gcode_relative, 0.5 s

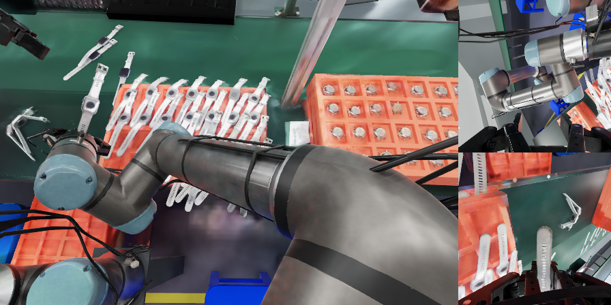R 345 380 179, 60 47 -65, 3 79 61, 21. L 342 289 467, -50 -80 -33, 48 6 -88, 59. Camera 75 -5 710, 39 1 -92, 1 -100 -1

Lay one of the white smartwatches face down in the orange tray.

T1 G91 G1 X-12.1 Y-37.4 Z-39.7 A-15.8 B9.2 C-1.9 S0.3
T2 G91 G1 X0.0 Y0.0 Z0.0 A0.0 B0.0 C0.0 S58.3
